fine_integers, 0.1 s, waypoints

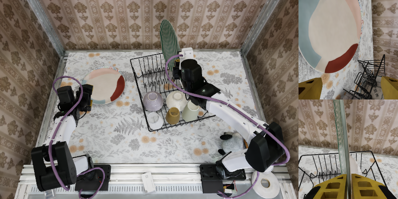R 411 -107 308, 94 13 -31, 15 -99 3, 3. L 346 314 140, 79 -23 -57, 54 -19 82, 63. Camera -164 24 992, 49 0 -87, 0 -100 0
41064,-10706,30817,-24810,-2087,-18098,251,34567,31357,13978,18470,13380,7304,6308

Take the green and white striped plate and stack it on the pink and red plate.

40292,-8196,32941,-22412,500,-16057,0,33394,27030,17809,17792,12280,5860,6354
